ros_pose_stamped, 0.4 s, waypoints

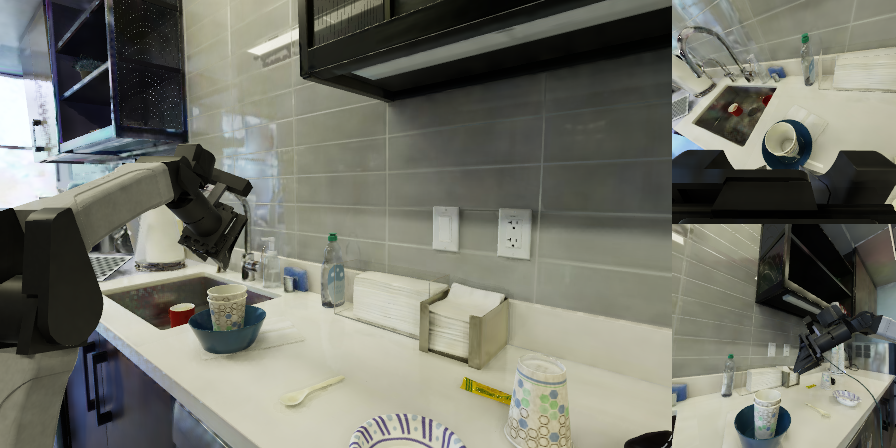R 365 336 222, 64 54 -55, 44 -84 -31, 49. Camera 64 -376 370, 66 74 -10, 75 -66 -1
pose: {position: {x: 0.3647, y: 0.3361, z: 0.2221}, orientation: {x: -0.869, y: -0.141, z: -0.407, w: 0.245}}
gripper: {position: 0.0490}

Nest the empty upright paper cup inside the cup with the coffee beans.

pose: {position: {x: 0.3667, y: 0.3355, z: 0.2022}, orientation: {x: -0.883, y: -0.130, z: -0.388, w: 0.231}}
gripper: {position: 0.0500}
